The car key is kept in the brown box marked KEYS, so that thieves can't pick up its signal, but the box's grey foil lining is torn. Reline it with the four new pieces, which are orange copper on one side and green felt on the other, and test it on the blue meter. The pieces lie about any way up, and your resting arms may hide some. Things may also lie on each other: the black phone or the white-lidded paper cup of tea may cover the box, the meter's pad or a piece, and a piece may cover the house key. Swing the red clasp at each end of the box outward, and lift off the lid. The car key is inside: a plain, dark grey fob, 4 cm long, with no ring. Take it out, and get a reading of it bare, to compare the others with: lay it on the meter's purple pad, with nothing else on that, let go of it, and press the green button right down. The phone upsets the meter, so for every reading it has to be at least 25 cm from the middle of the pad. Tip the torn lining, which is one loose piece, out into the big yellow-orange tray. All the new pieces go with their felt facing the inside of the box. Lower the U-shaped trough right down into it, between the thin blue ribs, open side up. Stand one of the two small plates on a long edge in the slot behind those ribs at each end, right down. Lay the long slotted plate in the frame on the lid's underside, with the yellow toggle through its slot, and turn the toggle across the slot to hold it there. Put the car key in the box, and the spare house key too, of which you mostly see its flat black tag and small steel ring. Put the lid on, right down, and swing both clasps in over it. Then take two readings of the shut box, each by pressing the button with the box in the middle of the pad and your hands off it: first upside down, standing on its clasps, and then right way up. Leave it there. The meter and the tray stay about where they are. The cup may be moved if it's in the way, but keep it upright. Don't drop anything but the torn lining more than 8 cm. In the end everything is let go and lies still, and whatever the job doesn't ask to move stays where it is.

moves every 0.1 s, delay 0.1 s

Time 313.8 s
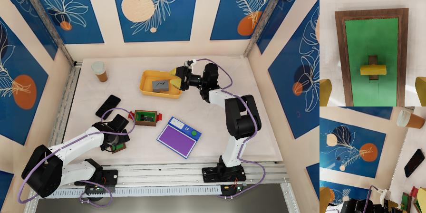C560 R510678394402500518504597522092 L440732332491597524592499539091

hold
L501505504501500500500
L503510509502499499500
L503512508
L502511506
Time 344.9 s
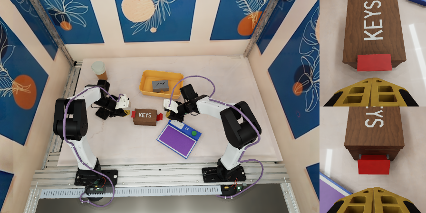C560 R506724365430571505507500600000 L456723369570571495492501400000

R491522500 L505511499
R491524500 L505511499
R493522499 L505510498
R494519498 L504509499
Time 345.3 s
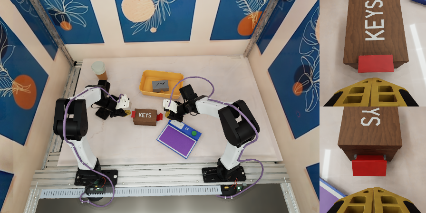C560 R505726366429571506507499600000 L457724369570571496493501400000

R495517497 L503506500
R495517497 L501504501
R495517497 L500504500
R495517497 L500503499
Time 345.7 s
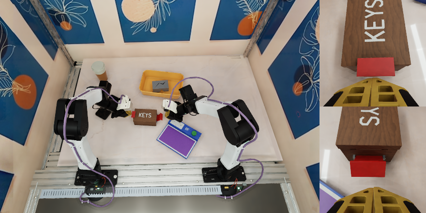C560 R505726366429570506507499600000 L458725369570571497493502400000

R497515497 L500503499
R498509499 L500503499
R499503501 L500503499
L500503499
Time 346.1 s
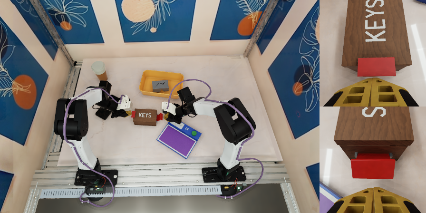C560 R504730365430571504507501600000 L458725369570571497493502400000

L500502499
R501501500
R501502500
R501502500
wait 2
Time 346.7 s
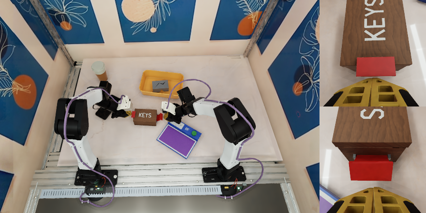C560 R504730365430571505507501600000 L458726369570571496493501400000

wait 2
R498499500
R496498500
R494495500
R493493501
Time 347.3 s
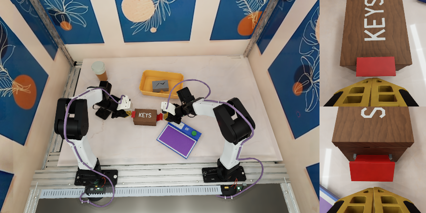C560 R503730365430571504507501600000 L458726369570571496493501400000

R492490503
R492487505 L501500499
R490484506 L502500499
R489483507
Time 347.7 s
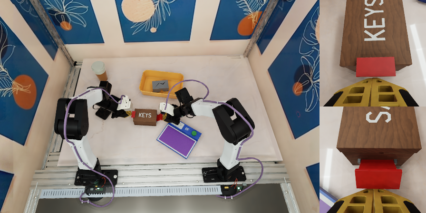C560 R501730364430572504506501600000 L458726369570571496493501400000

R488484505
R488484505 L501500500
R490486505
R490488505 L501500500
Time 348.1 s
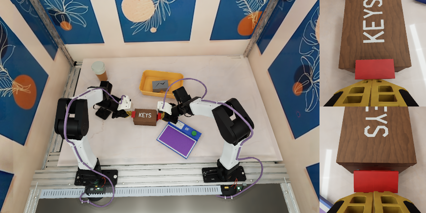C560 R498728365430572504507501600000 L458726369570571496493501400000

R489490505 L502500500
R489490505 L503500500
R490490505 L503499501
R491490505 L504499501
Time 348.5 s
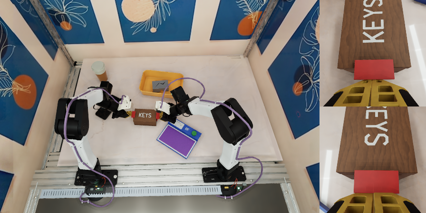C560 R496728365431572504507501600000 L459726368570571495494500400000

R492490506 L504499501
R493491506 L504498501
R495490506 L503498502
R495490506 L502498502
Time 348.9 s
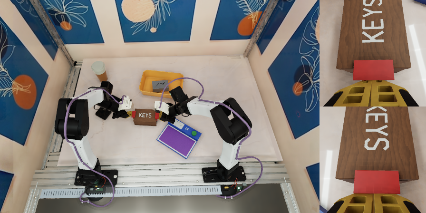C560 R496728365431572504507501600000 L459726368570571495494499400000

R495490506 L502498502
R495490506 L502498502
R495490505 L502498502
R495490505502500503500 L502498502
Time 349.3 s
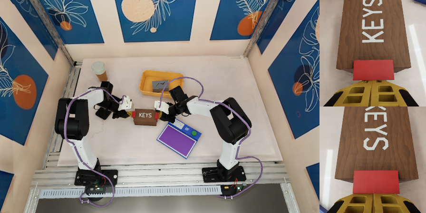C560 R496728365432573504507502600000 L459726368570571495494499400000

R495491504502499503500 L502498502
R495491503502499504500 L502498501
R495492503502499504500 L502498501
R496493502502499503500 L502497500
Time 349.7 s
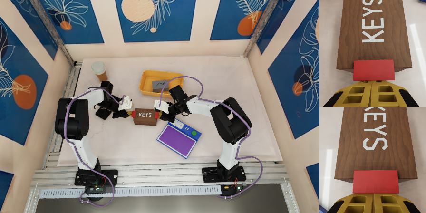C560 R496727365432573504508502600000 L459726369570572496494501400000

R496493502502499503500 L502497499
R496493502502499503500 L502497499
R496493502501499503500 L502497499
R496493502501499503500 L502497499
R496494502501499503500 L502498499
R496494502501499503500 L502497499
R497495502501499503500 L502497499
R497495502 L502497499
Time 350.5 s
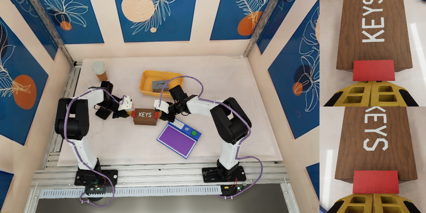C560 R496727365432573504508502600000 L459727369569572496494501400000

R497496502 L502497499
R497497502 L502497499
R497497502 L502497499
R498497501 L502497499
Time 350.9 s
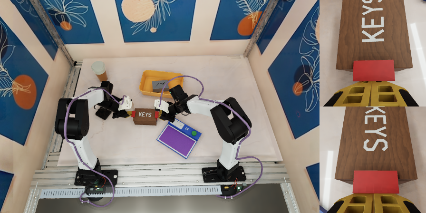C560 R495726365431572503507503600000 L459727369569572496494501400000

R498497501 L502497499
R498498502 L502497499
R498498502 L502497499
R498498501 L502497499
R498498501 L502497499
R498498501 L502497499
R498498501 L502497499
R498498501 L502497499
R498498501 L502497499
R503497501503498501500 L495497497498501499500
R507496500505497502500 L488498494497502499500
R518491492500498501500 L485485494497501499500
R529488484495500499500 L484472496497500499500
R532469486488508502500 L492464502498496505519
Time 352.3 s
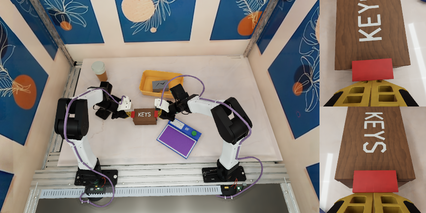C560 R495722366426567503504500600000 L457726367570571493493498400000

R532458489481515506500 L498459508501494512519
R528462493468524510514 L511470507501493522540
R525473497457530513510 L519487504499491530535
R526485496450531514530 L524499501498492532540
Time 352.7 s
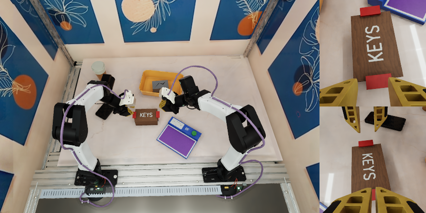C560 R498700369414551508517513598011 L468712367565576495491502400050

R526489495450530514523 L524503502500493531536
R528490491449526515538 L513509514506492523530
R529491489448524515527 L503520523510491515514
R530491488447521515540 L489534521508491512500
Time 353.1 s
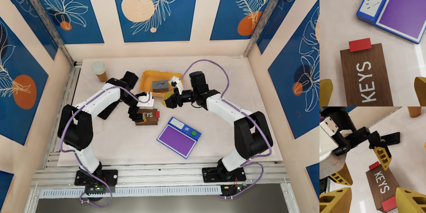C560 R502688370407535511528549583053 L481710363553585494486502401091

R530492487446518515528 L482541518507492510500
R530492484445515515519 L481533517506493510500
R530494483444513515506 L484522520506494509500
R530497484447512513500 L486512524507494508500
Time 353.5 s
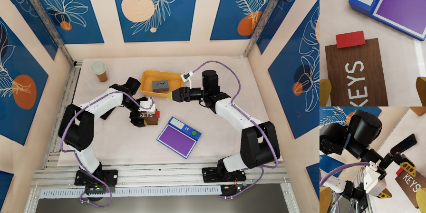C560 R509676367402518510521582553090 L481718361550586495489501401093

R530500487451511511500 L485512522507494508500
R527514493461511506500 L485512521506494508500
R524527498470512501500 L484512520506495508500
R516534502476511498500 L484512517504495508500
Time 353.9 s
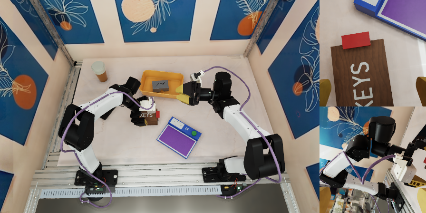C560 R517667362401506510509597523092 L481718363550587499490505401093

R511534504481510496500 L486511513503496507500
R509532505484510496500 L488509510502497506500
R509532506485510496500 L492505507501498504500
R509532506486510495500 L496502503
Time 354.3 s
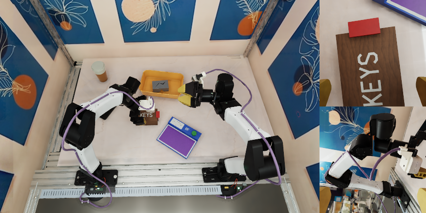C560 R518668361401506510508598518092 L478720366545589502493506400093

R509532506486510495500
R507529506487509495500
R505524506489508496500 L501498500
R503518506491507496500 L501498500
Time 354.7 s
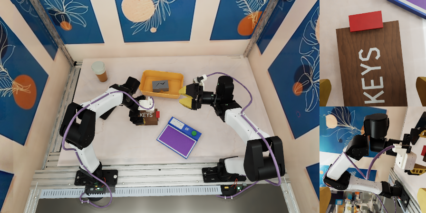C560 R519672362401508512510599512092 L477721367544590503493506400093

R502512505494505497500 L501498500
R501507503496503498500 L501498500
R501504501 L501498500
L501498500
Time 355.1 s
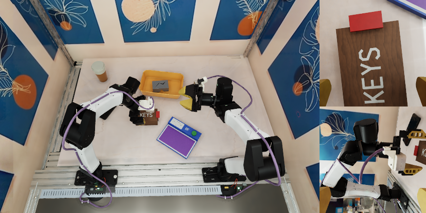C560 R520676363402512517513599505092 L477721367544590503493506400093

L501498500
L501498500
hold
hold
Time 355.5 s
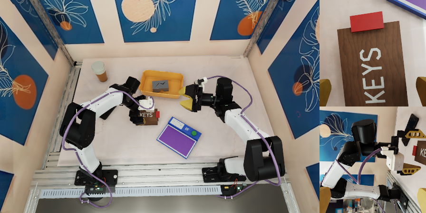C560 R520676363402512517513599505092 L478721367544590503493507400093

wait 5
L502501503500496499500
L503502505500492499500
L503505503499492499500
L503507501499493500500
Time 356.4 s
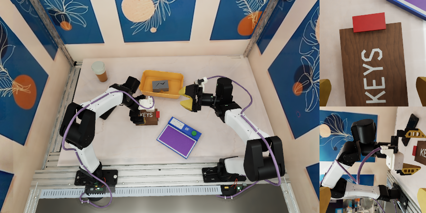C560 R520676363402512517513599505092 L478720367544589504497506400093

L503512499498495501500
L502518496496497502500
L501524496495498503500
L501526496495499504500
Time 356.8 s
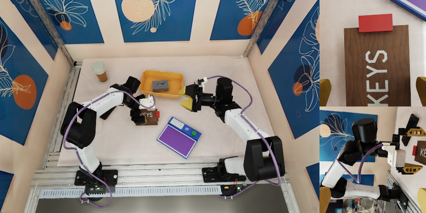C560 R520676363402512517513599505092 L478722368544590503501503400093

L501519497497499503500
L501511498
L502505499
L502504499
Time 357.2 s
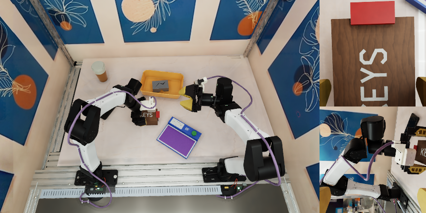C560 R520676363402512517513599505092 L478727367542591499502499400093

L502504499501500501491
L502504499501500501491
L502504498501500501482
L500505497500500501482
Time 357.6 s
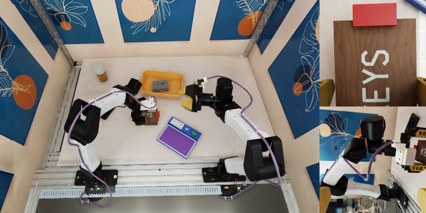C560 R520676363402512517513599505092 L478727368543590500502499400082

L499504498500500501483
L498504499501500501485
L498504499501500501491
L498504499500500501491
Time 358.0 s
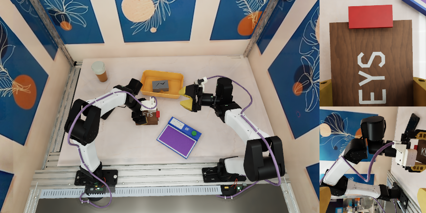C560 R520676363402512517513599505092 L479727367543590500502499400076

L498487499501500501491
L499470499502500500490
L502456501509503497490
L506441504517506493490
L513431510529509487490
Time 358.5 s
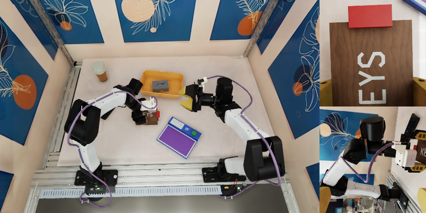C560 R520676363402512517513599505092 L478726367541591501501501400076

L520426515538512481490
L521435511539513480490
L521443510537514481490
L521445508536514481490
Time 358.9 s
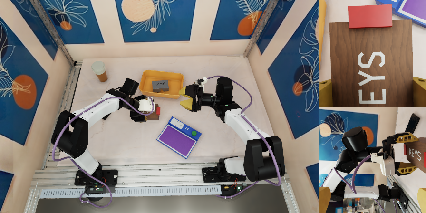C560 R520676363402512517513599505092 L480714367550584519496525403076

L522442507537515480490
L523436506539516478490
L525431505540517478490
L525428505541517477490
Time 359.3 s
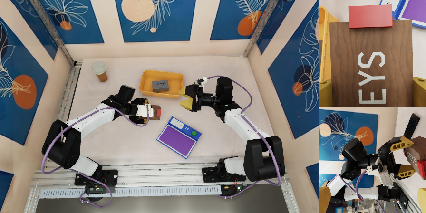C560 R520676363402512517513599505092 L481712365560574530490545411076

L525427505542517477490
L524426503543516477490
L523425502544516477490
L523422500545517477490
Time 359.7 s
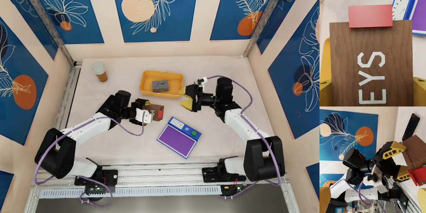C560 R520676363402512517513599505092 L484707363571559538487564425076

L522420500546517476490
L520416498547517476490
L518413495548516475490
L516410492549516475490
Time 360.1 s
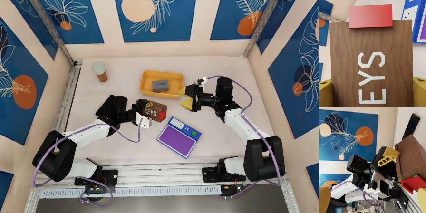C560 R520676363402512517513599505092 L488703361582541541489581442076

L514408490551516475490
L512410487551515475490
L510414485550515476490
L508425484547514478490
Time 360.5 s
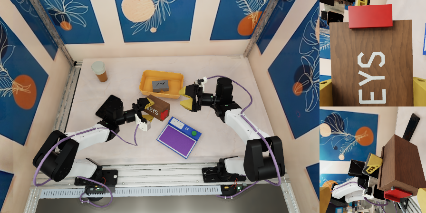C560 R520676363402512517513599505092 L491693359591516539497595467076

L506432484545513479490
L505451491535509484490
L504468497525506489490
L501469499520503492490
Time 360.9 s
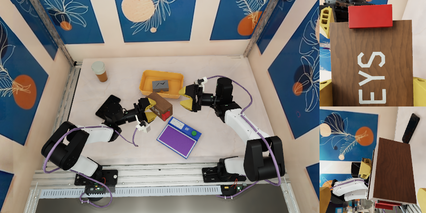C560 R520676363402512517513599505092 L494688357595499530506599486076

L499467498519501492490
L497461498519501492490
L497461498519500492490
L497463498518500492490
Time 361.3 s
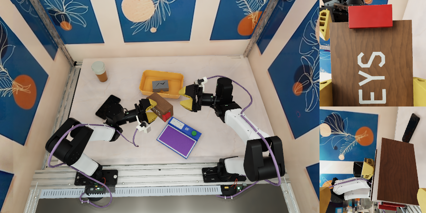C560 R520676363402512517513599505092 L495689357596498529506599487076

L498464499518500492490
L498465499517500493490
L498470499514500494490
L499474499511500495490
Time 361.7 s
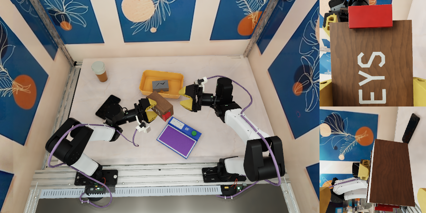C560 R520676363402512517513599505092 L495686357596494528508599494076

L499478500509500495490
L499481501506499496490
L499486502504499497490
L499492502
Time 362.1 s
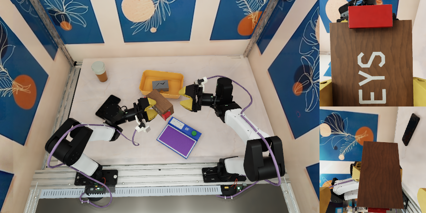C560 R520676363402512517513599505092 L495681356596487525513599503076

L499499503
L500503503
L500504503
L500504503
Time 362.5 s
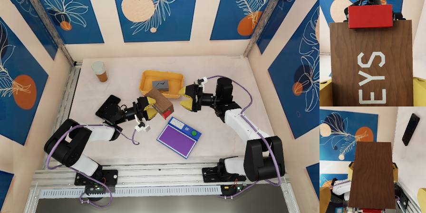C560 R520676363402512517513599505092 L495679356596486526514599505076

L500504503
L500504503
L500504503
L500504502
L500504502
L500504502
R492501499499497499500 L500504502
R485502498499494499500 L500504501
R478503498498491498500 L500504501
R473504498498488498500 L500504501
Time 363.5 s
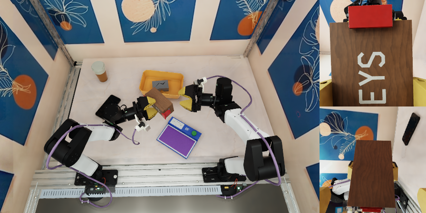C560 R519676363402512515513599506092 L495679356595486526514599505076

R473504498498488498500 L500504501
R475505497497488498500 L500503501
R483504497497492498500 L501503500
R489502498498494498500 L501503500
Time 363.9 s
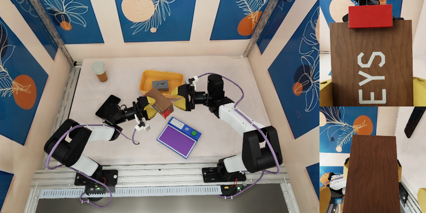C560 R511677362401514504514599506092 L495680356595486526513599504076

R487502497497494499500 L501502500
R481503497497493499500
R483504497497493499500
R483503497497493499500
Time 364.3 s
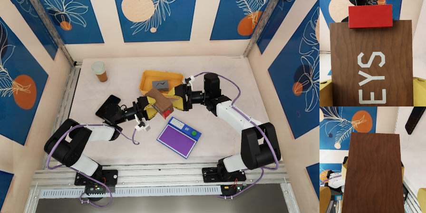C560 R509678362401515501515599506092 L495680356595486527513599504076

R484501499498494499500
R483501498498494499500
R486503498497494499500
R487504498497495499500
